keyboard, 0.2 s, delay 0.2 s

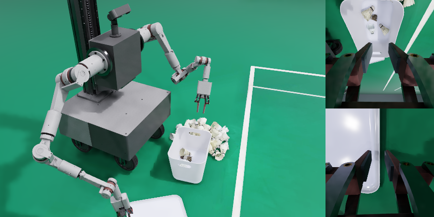R -198 1405 969, 16 99 3, -97 17 -20, 25. L 245 1054 1515, -13 88 -45, 96 0 -28, 31. Base. Camera 1435, 0 56 83, 100 0 0

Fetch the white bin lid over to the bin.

R> d1 f1 w1 x1 L> x1
